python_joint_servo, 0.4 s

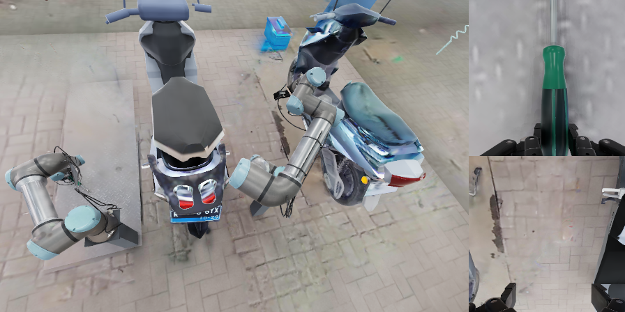R joints 44 -127 110 -94 -70 -41, 371 -553 940, 49 -2 -87, 3 100 -1, 88. L joints 116 6 53 -148 -90 -15, 593 924 33, -1 0 -100, -66 76 0, 33. Camera -338 14 1728, 45 -23 -86, -25 -96 13
right.servo_j([0.765, -2.219, 1.913, -1.646, -1.226, -0.707])
right.gripper.move(0.088)
left.servo_j([2.026, 0.105, 0.920, -2.591, -1.574, -0.261])
left.gripper.move(0.033)

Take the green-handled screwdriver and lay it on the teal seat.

left.servo_j([2.025, 0.067, 0.959, -2.597, -1.574, -0.262])
left.gripper.move(0.000)
